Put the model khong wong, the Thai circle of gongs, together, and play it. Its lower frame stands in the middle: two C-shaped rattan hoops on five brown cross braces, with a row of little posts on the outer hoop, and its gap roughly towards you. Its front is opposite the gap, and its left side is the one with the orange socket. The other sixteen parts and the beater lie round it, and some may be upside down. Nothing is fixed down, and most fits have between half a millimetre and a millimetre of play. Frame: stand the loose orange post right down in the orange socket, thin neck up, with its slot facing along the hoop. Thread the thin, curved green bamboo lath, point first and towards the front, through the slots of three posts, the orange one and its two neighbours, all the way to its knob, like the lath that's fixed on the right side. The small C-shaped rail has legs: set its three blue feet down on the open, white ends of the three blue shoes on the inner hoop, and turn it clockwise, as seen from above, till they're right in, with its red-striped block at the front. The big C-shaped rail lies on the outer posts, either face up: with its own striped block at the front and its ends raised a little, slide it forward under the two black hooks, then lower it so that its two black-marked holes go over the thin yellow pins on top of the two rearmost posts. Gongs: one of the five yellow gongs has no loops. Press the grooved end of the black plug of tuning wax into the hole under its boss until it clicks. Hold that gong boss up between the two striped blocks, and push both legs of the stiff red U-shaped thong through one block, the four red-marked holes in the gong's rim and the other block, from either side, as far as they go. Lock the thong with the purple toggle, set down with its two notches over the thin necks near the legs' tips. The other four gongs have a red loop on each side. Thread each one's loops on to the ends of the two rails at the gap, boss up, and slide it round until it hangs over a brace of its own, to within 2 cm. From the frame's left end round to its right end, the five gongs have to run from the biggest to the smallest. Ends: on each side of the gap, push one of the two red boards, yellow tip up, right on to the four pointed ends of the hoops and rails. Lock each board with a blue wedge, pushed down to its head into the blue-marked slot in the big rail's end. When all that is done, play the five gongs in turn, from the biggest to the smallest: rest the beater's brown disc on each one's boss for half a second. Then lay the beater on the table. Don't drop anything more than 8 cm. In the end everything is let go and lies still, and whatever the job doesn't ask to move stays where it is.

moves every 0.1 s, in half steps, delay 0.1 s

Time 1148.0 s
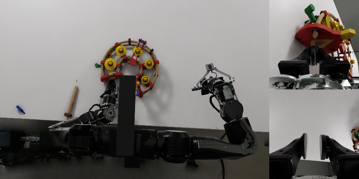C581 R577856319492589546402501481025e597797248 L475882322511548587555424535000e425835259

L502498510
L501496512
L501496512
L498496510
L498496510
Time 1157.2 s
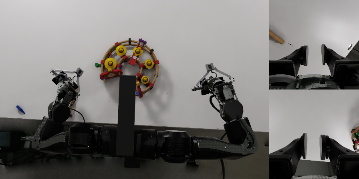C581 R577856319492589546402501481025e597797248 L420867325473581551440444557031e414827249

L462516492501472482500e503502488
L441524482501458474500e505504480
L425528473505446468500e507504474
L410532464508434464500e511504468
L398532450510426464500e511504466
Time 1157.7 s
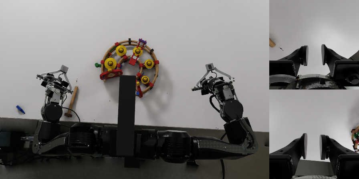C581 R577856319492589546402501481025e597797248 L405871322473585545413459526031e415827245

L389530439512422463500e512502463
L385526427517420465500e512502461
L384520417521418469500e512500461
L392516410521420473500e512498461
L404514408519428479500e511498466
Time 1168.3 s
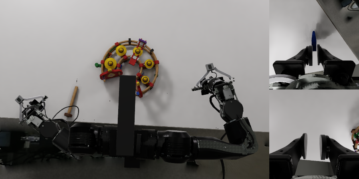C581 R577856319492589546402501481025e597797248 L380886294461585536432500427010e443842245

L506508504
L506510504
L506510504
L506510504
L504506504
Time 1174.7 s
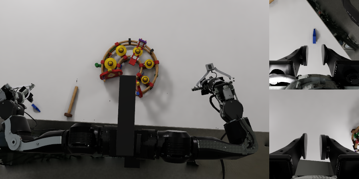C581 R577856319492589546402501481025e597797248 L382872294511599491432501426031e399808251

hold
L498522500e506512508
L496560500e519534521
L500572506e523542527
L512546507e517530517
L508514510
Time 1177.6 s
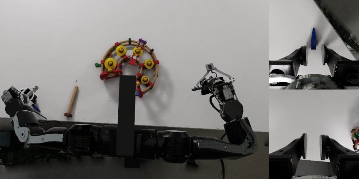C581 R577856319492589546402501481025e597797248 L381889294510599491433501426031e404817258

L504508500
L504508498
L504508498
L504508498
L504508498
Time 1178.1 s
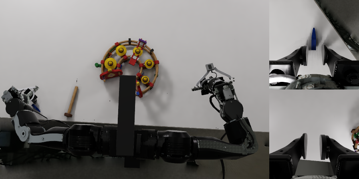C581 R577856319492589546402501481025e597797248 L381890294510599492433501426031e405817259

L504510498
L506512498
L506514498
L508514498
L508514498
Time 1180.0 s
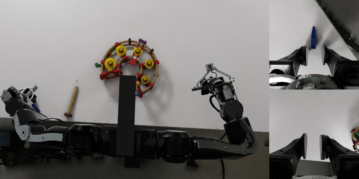C581 R577856319492589546402501481025e597797248 L381890295510599492433501426031e405817260

L506484492
L502488492
L496494494
L500498496498500500468
L502498498498500500468
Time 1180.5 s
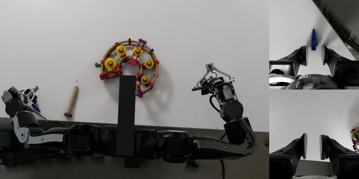C581 R577856319492589546402501481025e597797248 L382888294511599491432501427014e404816257

L502498498498500500481
L502498498498500500490
L500500498498500500490
L500500498500500500490
hold
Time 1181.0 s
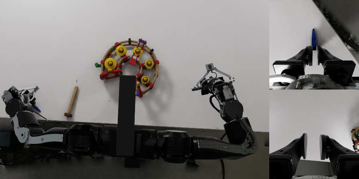C581 R577856319492589546402501481025e597797248 L382888294511599491432500427010e404816257

hold
hold
hold
L498488502
L498476502
L496468500
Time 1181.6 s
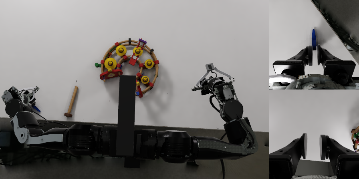C581 R577856319492589546402501481025e597797248 L382886294511599491432500427010e403815256

L496468500
L498468498
L498472500
L496472498
L498470498
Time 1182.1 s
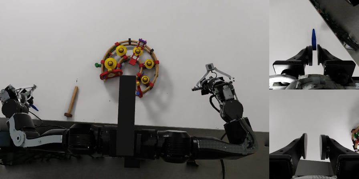C581 R577856319492589546402501481025e597797248 L382879294511599491432500427010e401811254

L498468500
L498468500
L496468500
L496472498
L498484498
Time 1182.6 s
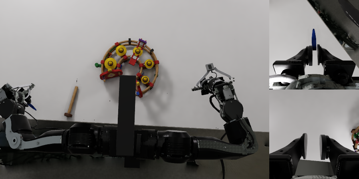C581 R577856319492589546402501481025e597797248 L381872294510599491432500427010e399808252

L500494498
hold
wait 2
L500500502502500502491e500500498
L494504508504506506491e500500500
L489508518506514512491e500502506
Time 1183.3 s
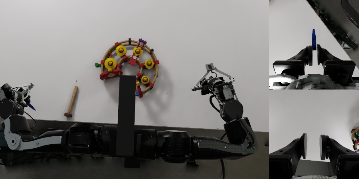C581 R577856319492589546402501481025e597797248 L381871295509599492432500427010e398807252

L485512531511524518491e500502510
L486512547515532521491e501502512
L491512560519538525491e501504516
L495510574525544525491e503504518
L508506588529552525491e503504520
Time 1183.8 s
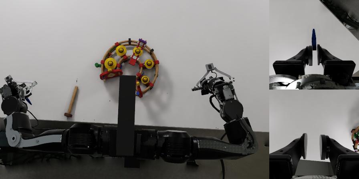C581 R577856319492589546402501481025e597797248 L377874306489599506415494448010e399807254

L520500597531556525491e503502522
L538496606535562521491e503502524
L559490612539566516491e503502524
L583484611540568510491e503500526
L608480602540572504491e503500526
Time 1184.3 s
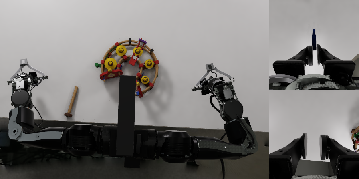C581 R577856319492589546402501481025e597797248 L386872331485588544401486495010e399807259

L628476589540574498491e503500526
L643474572538574492491e503498528
L656470549535574487491e503498528
L661468527531574481491e503496526
L660466503527570477491e503496526
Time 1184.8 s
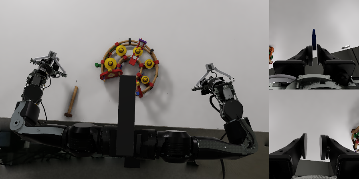C581 R577856319492589546402501481025e597797248 L420866346528569567415485551010e399806265

L651464482521566475491e503494526
L643464464517564471491e503494524
L626464453511560472491e503494524
L608464443507554472491e503494522
L592464442503548474491e503492520
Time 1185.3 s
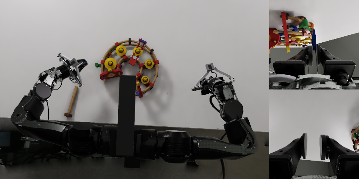C581 R577856319492589546402501481025e597797248 L452857336573548548449492586010e400805270

L576468443501540476491e503494518
L560472447499534478491e503494514
L546476454497528482491e503496512
L533482467497520488491e502498510
L521488479498514492491e502498508
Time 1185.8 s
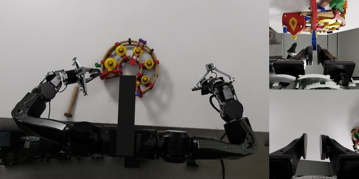C581 R577856319492589546402501481025e597797248 L465851325590536526472500596010e400803273

L512494490500508496491e502500506
L506498498
L504498500
L504498498
L506500498
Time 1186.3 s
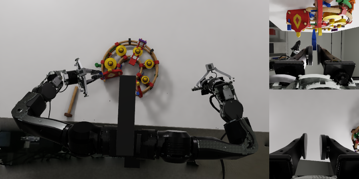C581 R577856319492589546402501481025e597797248 L466851324591534524475500597010e400803273

hold
hold
hold
hold
L500518500e506510504
L498550500e516530507
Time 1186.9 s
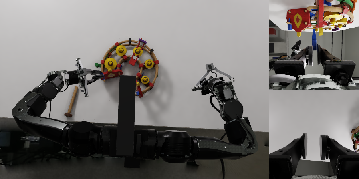C581 R577856319492589546402501481025e597797248 L467851323592533523476500597010e401804274

L500564498e520536509
L502544496e514524503
L504516498
hold
hold
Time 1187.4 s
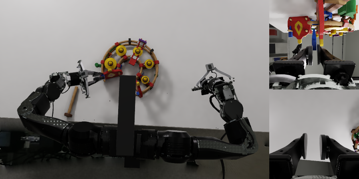C581 R577856319492589546402501481025e597797248 L467859323592534522477500597010e403808275

hold
hold
hold
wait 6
L500502502502500502491
L502504502502500504491
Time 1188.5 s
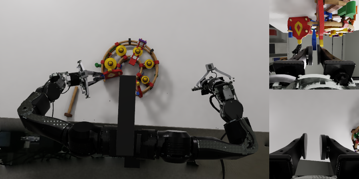C581 R577856319492589546402501481025e597797248 L467859323591534523476500597010e403808275

L502504502
hold
hold
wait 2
L500502500
L500506500500500502491
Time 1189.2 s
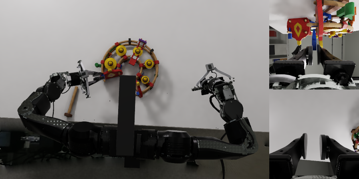C581 R577856319492589546402501481025e597797248 L467860323591535523476499597010e403808275

L500508500
L500508500
L498508500500500504491
L500508498
L500506498
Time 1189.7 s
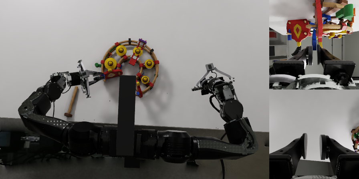C581 R577856319492589546402501481025e597797248 L467861324590537523476498597010e403809275

L500506496
L500506496
L500508496
L500508496
L500508496498502498491
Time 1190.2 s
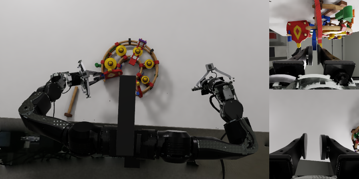C581 R577856319492589546402501481025e597797248 L467862324590537523476498597010e404809275

L500508496
L502510496
L502508494
L502504494
L500504494
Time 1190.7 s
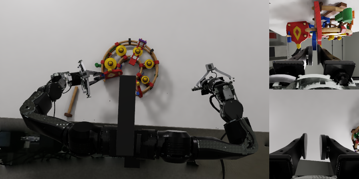C581 R577856319492589546402501481025e597797248 L467863324590536523476498597010e404810276

L500504494
L500504494
hold
hold
hold
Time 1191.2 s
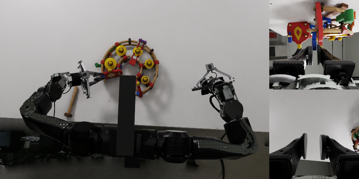C581 R577856319492589546402501481025e597797248 L467863323590536523476499597010e404810276

L500502500
L500504500
L500506500
L500506500
L500506500
L500506500
L500506502
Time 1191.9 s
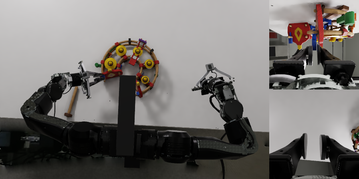C581 R577856319492589546402501481025e597797248 L467865323591536522477499597010e405811276

L500506502
L500506500
L500504500
L500506500
L500506500
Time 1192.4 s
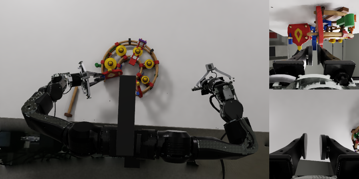C581 R577856319492589546402501481025e597797248 L467866323591536522477499597010e405811276

hold
hold
hold
L500502500500500500516
L500502498500500500516
L500500500500500500513
